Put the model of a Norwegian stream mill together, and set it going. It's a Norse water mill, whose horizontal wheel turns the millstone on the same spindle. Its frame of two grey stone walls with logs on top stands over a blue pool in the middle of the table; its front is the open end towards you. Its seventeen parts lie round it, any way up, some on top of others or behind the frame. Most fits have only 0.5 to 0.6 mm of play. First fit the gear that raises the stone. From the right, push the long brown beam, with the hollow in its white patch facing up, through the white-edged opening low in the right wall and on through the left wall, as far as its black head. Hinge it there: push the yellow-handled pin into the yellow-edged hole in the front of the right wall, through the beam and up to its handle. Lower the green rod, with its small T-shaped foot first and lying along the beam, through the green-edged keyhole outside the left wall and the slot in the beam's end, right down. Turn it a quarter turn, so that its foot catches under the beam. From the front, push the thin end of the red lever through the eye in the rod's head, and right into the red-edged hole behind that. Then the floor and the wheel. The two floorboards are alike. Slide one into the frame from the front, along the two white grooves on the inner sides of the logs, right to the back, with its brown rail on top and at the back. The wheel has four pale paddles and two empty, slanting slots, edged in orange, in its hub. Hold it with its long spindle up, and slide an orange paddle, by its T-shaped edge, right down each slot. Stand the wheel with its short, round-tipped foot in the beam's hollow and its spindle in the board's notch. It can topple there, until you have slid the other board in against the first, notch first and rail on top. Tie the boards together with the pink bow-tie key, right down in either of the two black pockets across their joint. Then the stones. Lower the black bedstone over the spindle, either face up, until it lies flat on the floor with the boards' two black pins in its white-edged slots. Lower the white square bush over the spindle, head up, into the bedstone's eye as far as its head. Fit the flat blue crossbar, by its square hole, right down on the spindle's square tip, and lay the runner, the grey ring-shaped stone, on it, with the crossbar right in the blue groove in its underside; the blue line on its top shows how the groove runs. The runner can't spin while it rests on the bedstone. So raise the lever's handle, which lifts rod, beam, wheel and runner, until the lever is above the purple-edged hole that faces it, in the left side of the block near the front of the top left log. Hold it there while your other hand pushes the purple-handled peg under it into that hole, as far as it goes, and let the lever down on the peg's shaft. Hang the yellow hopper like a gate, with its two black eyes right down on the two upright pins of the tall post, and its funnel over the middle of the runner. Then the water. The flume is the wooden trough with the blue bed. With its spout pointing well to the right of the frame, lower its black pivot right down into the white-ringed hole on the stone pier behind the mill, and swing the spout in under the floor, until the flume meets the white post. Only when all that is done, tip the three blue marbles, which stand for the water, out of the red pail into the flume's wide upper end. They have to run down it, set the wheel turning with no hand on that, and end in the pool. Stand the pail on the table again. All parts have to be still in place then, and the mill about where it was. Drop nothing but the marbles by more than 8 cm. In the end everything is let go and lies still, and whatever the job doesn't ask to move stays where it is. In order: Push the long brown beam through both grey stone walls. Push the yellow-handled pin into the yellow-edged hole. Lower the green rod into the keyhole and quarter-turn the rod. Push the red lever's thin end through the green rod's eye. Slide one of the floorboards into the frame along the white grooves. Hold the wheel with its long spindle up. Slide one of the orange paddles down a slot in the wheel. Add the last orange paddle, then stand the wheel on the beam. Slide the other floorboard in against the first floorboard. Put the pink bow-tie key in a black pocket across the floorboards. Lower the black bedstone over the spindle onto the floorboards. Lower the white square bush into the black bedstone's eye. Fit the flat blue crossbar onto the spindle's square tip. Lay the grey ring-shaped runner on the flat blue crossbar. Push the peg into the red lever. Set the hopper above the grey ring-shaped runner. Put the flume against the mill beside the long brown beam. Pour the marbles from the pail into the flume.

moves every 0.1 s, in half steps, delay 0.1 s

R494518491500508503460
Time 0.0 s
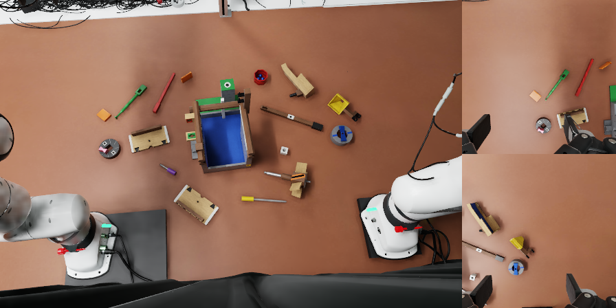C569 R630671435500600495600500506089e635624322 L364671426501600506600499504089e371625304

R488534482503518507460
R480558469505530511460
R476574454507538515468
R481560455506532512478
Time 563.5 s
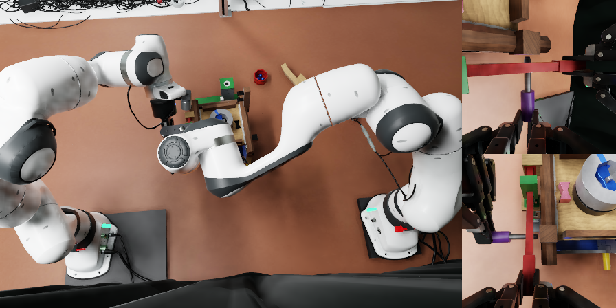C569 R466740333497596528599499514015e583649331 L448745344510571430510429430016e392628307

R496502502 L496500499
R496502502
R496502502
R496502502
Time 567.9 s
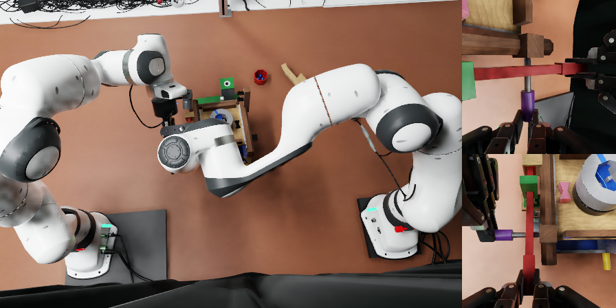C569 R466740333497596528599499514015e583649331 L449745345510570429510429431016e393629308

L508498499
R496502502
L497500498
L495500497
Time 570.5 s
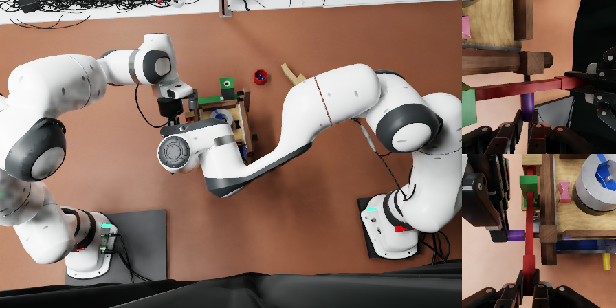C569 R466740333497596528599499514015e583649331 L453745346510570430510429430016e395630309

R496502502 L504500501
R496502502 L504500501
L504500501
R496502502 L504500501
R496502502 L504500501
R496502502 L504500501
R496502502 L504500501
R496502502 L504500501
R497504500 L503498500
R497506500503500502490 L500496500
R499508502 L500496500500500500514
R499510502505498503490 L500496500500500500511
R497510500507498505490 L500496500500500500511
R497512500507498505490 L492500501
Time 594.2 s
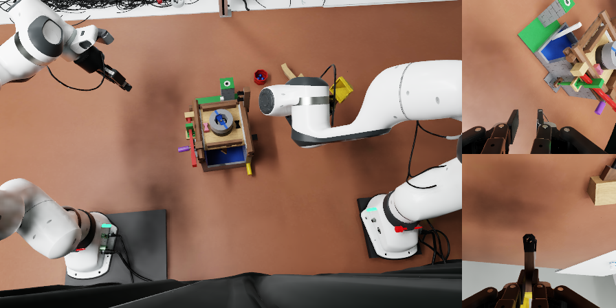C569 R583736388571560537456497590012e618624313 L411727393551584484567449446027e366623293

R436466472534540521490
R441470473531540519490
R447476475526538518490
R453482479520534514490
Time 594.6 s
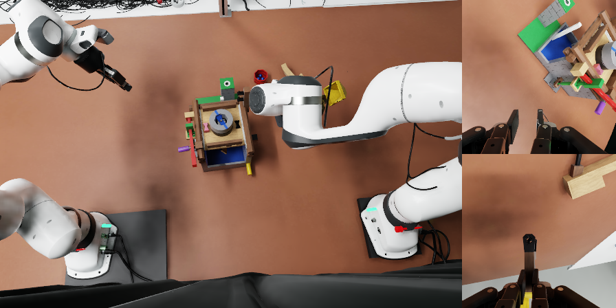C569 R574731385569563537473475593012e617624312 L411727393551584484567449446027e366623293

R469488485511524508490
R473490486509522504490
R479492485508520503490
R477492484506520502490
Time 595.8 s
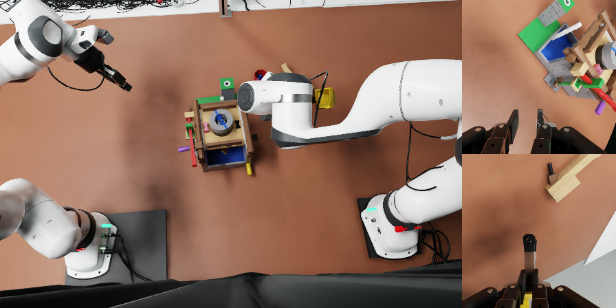C569 R565728382565567536495457590012e615625314 L411727393551584484567449446027e366623293

R497498490496508495490
R497496490496508495490
R499496492496508495490
R499498494498506496490
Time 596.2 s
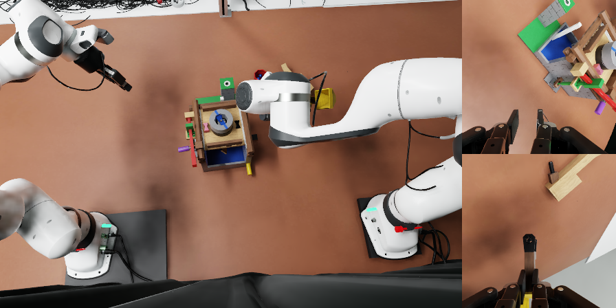C569 R564728382567566534496458590012e614625315 L411727393551584484567449446027e366623293

hold
hold
hold
hold
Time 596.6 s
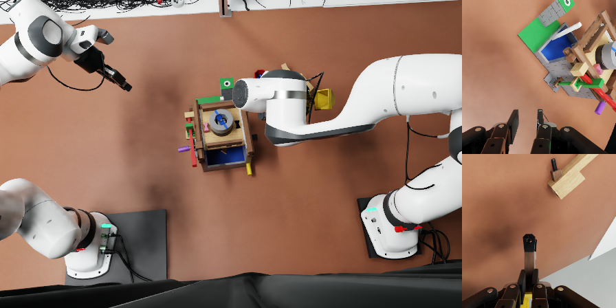C569 R564728381568566531498459591012e613626317 L411727393551584484567449446027e366623293

R503496500
R503496500
R502496501
R503496502
R503496502
R483490496511510508490
R464484489520520517490
R447480482527528524490
R437480478529532525490
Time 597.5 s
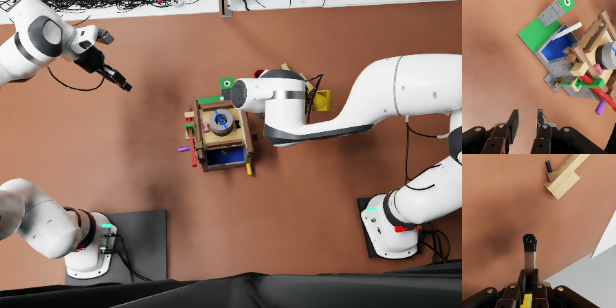C569 R561727381567567532505453588012e613626317 L411727393551584484567449446027e366623293

R435482478530536526490
R431486480529538528490
R429492482528538527490
R428496484525540527490
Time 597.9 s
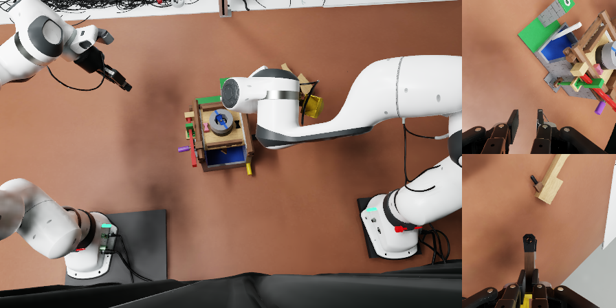C569 R552722377562571533527441576012e612627317 L411727393551584484567449446027e366623293

R428498484525540527490
R428498484524542529490
R428498484522542528490
R427498485522542528490
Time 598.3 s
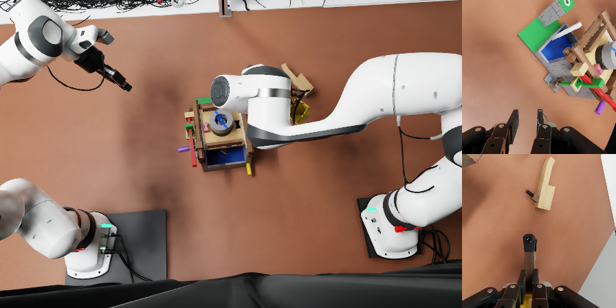C569 R542720374557575532550437559012e609628319 L411727393551584484567449446027e366623293

R427498485522542528490
R427500485520542527490
R428500488519544528490
R428500488519544528490
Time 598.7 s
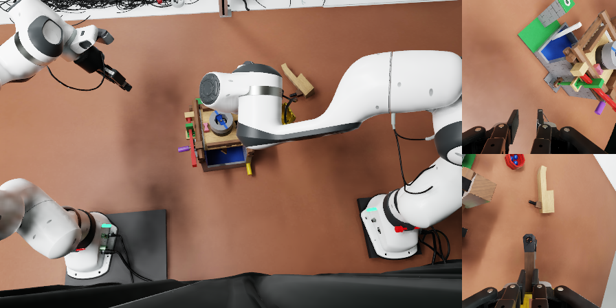C569 R532718371552580532570439538012e606630321 L411727393551584484567449446027e366623293

R428502491518544527490
R426502490516544529490
R425504491516546529490
R424504493514546529490
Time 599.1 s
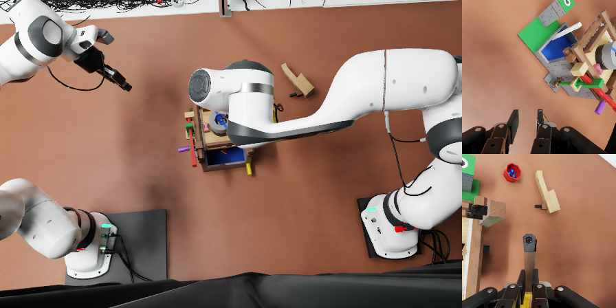C569 R522716368546583530584448514012e603631322 L411727393551584484567449446027e366623293

R421506493514546529490
R420508495512544531490
R419510497512546531490
R416512497511546532490
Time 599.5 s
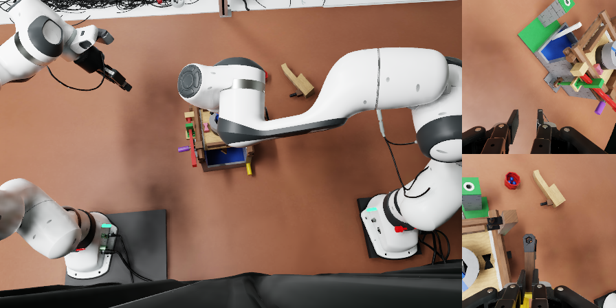C569 R512714366540587529592461490012e599634324 L411727393551584484567449446027e366623293

R412514499510546534490
R411516501509544533490
R411518505509546533490
R411518508506546533490
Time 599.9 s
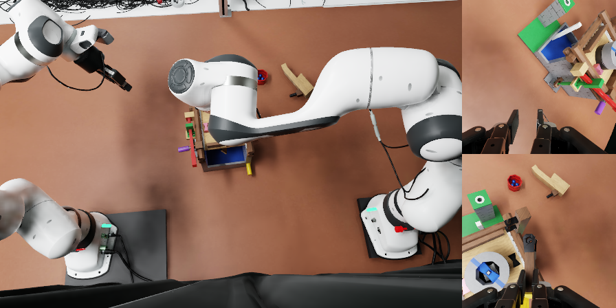C569 R502713364533591527591477466012e596636325 L411727393551584484567449446027e366623293

R416524519504546532490
R423528529504546532490
R443528528502534526490
R465530532499524519490
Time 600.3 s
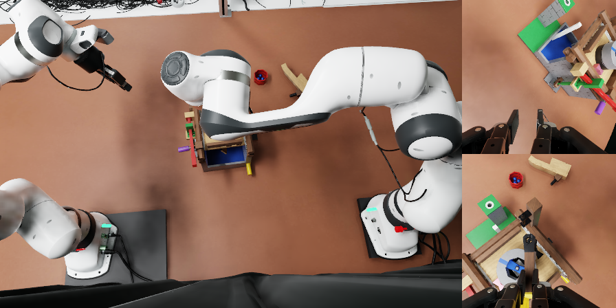C569 R492713366524594525583493445012e592639326 L411727393551584484567449446027e366623293

R485528531500516514490
R494526533499514512490
R499526529499510509490
R504526525500506507490
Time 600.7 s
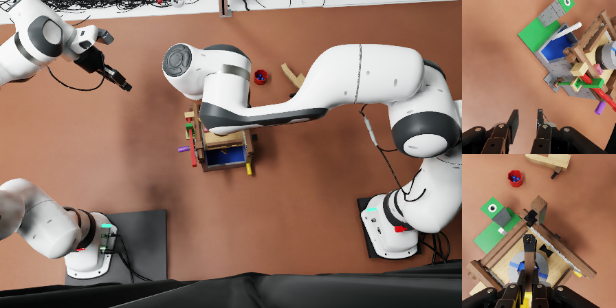C569 R490715369521595523578498437012e592640328 L411727393551584484567449446027e366623293

R507528522498502506490
R509526521
R514524522
R514522522
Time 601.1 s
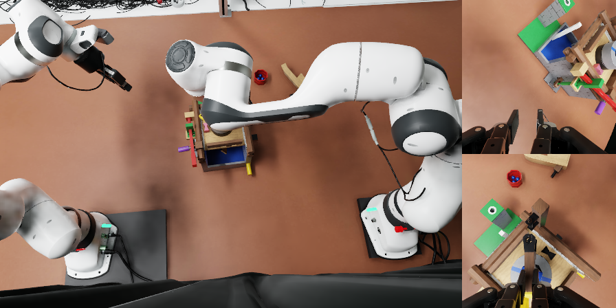C569 R491716371520595522577499436012e592640329 L411727393551584484567449446027e366623293

R512518518
R510514514
R507512510
R507512510
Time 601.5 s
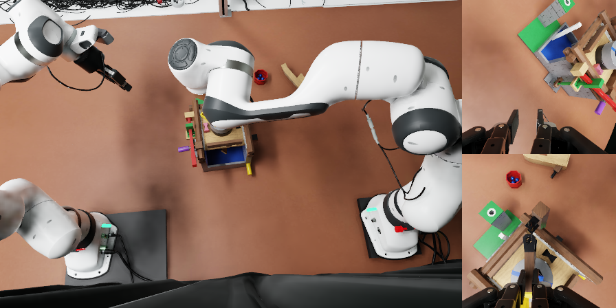C569 R491717373520595522576499435012e593640329 L411727393551584484567449446027e366623293

R509512509
R507508505
R503504502
hold
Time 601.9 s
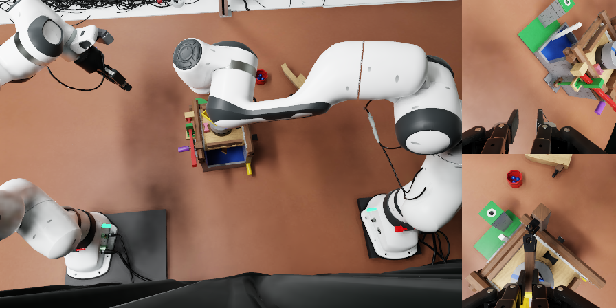C569 R492719374519596522577500436012e594639329 L411727393551584484567449446027e366623293

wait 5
R499500502
R501500506
R506500509
R510500514
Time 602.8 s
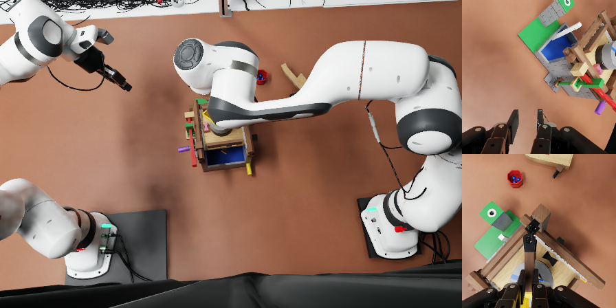C569 R493719374519596522577500436012e595638328 L411727393551584484567449446027e366623293

R512500518
R515502518
R514500515
R514500512
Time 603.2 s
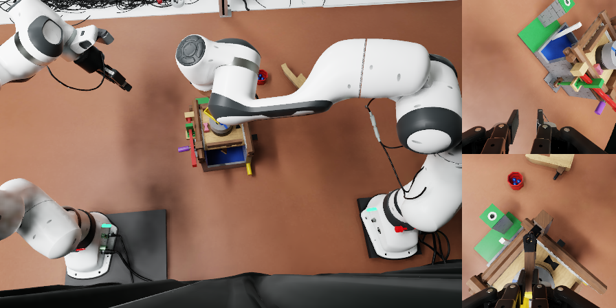C569 R494719376519596522577500436012e595638329 L411727393551584484567449446027e366623293

R515500510
R511504508
R509508504
R506508502
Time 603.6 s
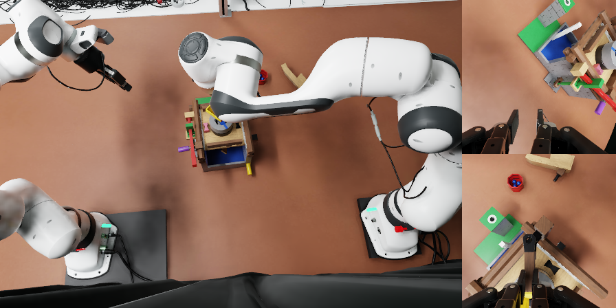C569 R495719378519596522577500436012e596638329 L411727393551584484567449446027e366623293

R506506499
R506502499
R504500501
R504498501
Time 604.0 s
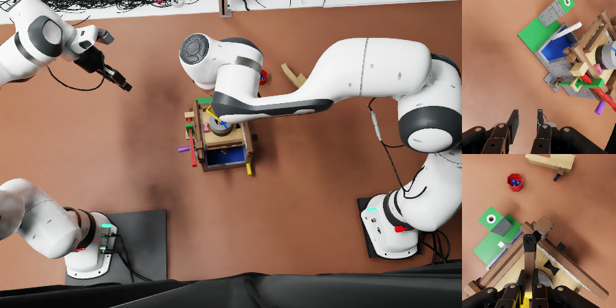C569 R495720378519596522577499436012e596638329 L411727393551584484567449446027e366623293

R504498501
R504500501
hold
hold
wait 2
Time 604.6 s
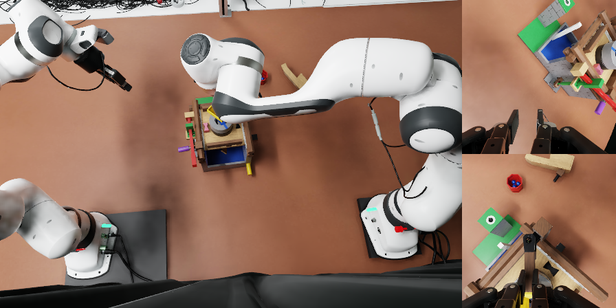C569 R496720378519596522577500436012e597637329 L411727393551584484567449446027e366623293

hold
R498502499
R498504499
R500508500
R499510502
R500512500
R500512500
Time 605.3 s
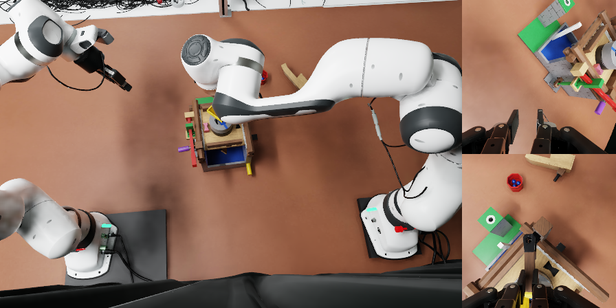C569 R496721378518596522577500436012e597637329 L411727393551584484567449446027e366623293

R500512500
R500512500
R500510500
R500508500
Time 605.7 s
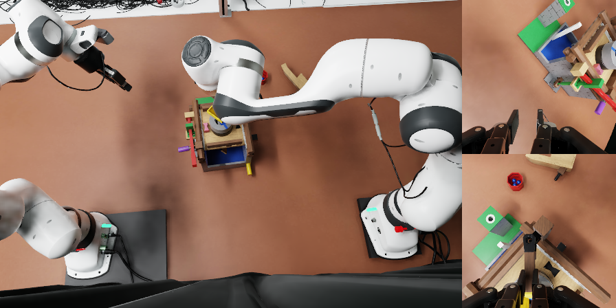C569 R496722378518596522577500437012e597637329 L411727393551584484567449446027e366623293

R500508500
R500506500
R500506500
R500506500
R500506500
R500506500
R500506500
R500506500
R500504500
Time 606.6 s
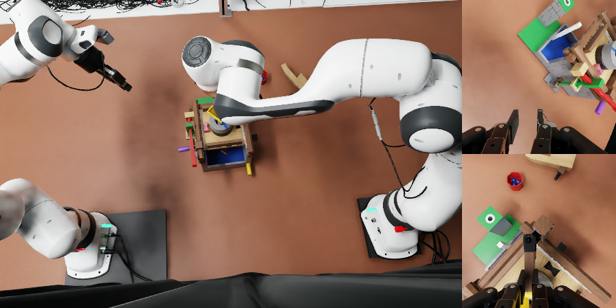C569 R496722378518596522577500436012e597637329 L411727393551584484567449446027e366623293

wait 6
R502504501
R502506501
R502510501
R502514501
R502516501
R502520501
R502520501
R502520501
R502520501
R502520501
R502520501
R502520501
R502520501
R502520501
R502520501
R502520501
R502520501
R502520501
R502520501
R502516501
R502512501
R500506500
R500500500
hold
hold
hold
hold
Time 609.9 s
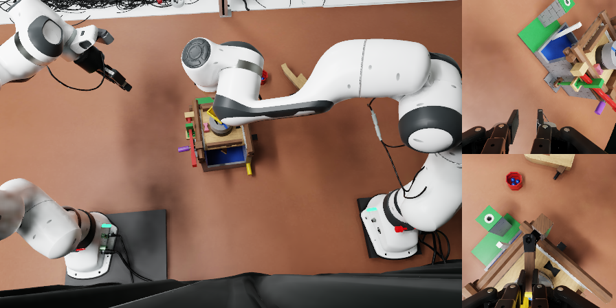C569 R496723378518596522577500436012e596638329 L411727393551584484567449446027e366623293

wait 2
R500496500
R500496500
R500494500
R500494500
R500494500
R500494500
R500494500
R500496500498502503490
hold
R500498500495502507490
R502500501494502508490
R502502501495502507490
R500506500495502507490
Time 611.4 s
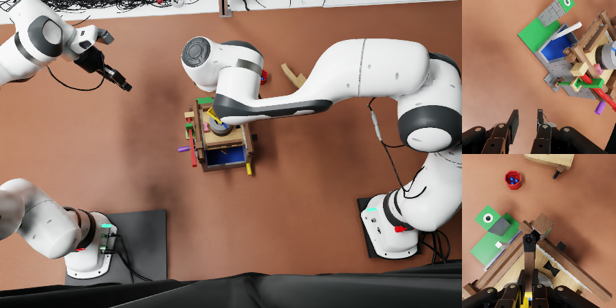C569 R496724378518596521576499436012e596638330 L411727393551584484567449446027e366623293

R500510500497502505490
R500512500
R500512500
R500512500
R500512500
R500512500
R500512500
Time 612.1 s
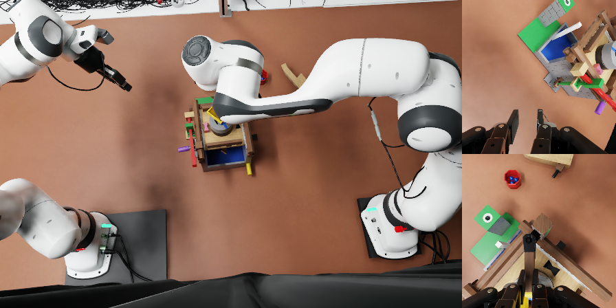C569 R496724378518596520576499435012e596638330 L411727393551584484567449446027e366623293

R500512500
R503508500
hold
hold
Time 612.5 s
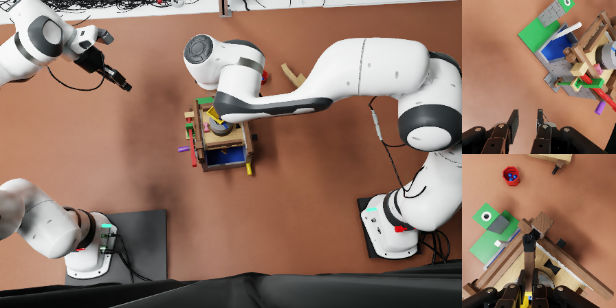C569 R495725378517597519576499434012e597638330 L411727393551584484567449446027e366623293

hold
hold
hold
hold
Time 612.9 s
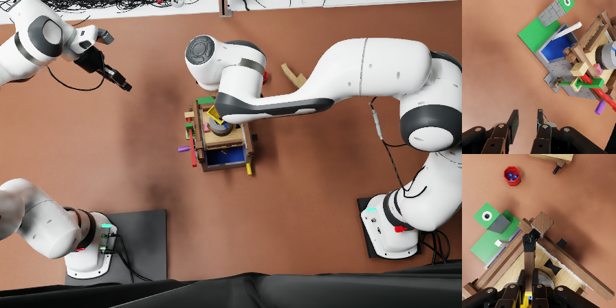C569 R496725378516597519576500435012e597637330 L411727393551584484567449446027e366623293

hold
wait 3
R502502501497498500490
hold
hold
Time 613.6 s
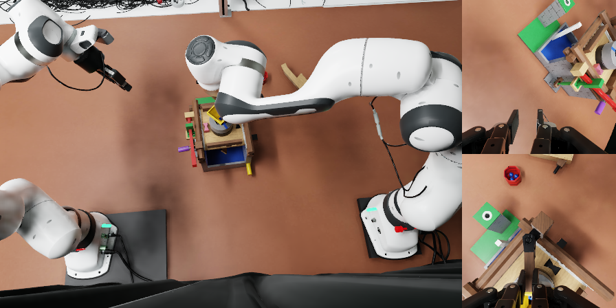C569 R496725378516597519576500435012e597637330 L411727393551584484567449446027e366623293

R502502501496500502490
hold
hold
hold
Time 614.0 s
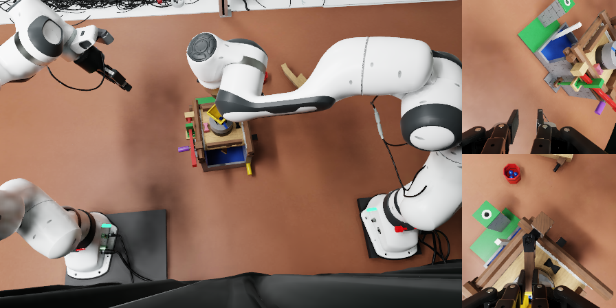C569 R496725378515597517576500435012e598637330 L411727393551584484567449446027e366623293

hold
hold
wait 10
R502502501499500502514
R502502501499500502510
